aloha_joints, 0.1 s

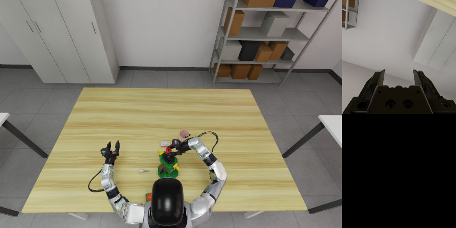R joints -81 -52 47 9 56 39 65, 307 -1 284, -1 86 -51, -100 -1 1, 34. L joints -19 30 40 -9 -42 42 -16, 369 318 263, 100 1 9, 2 94 -33, 49. Camera -130 5 1116, 65 -2 -76, 0 -100 3
[-0.327, 0.531, 0.699, -0.165, -0.734, 0.728, -0.275, 0.59, -1.407, -0.916, 0.812, 0.165, 0.970, 0.683, 1.139, 0.40]

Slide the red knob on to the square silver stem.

[-0.327, 0.531, 0.699, -0.165, -0.734, 0.728, -0.275, 0.58, -1.384, -0.898, 0.816, 0.190, 0.953, 0.624, 1.162, 0.00]
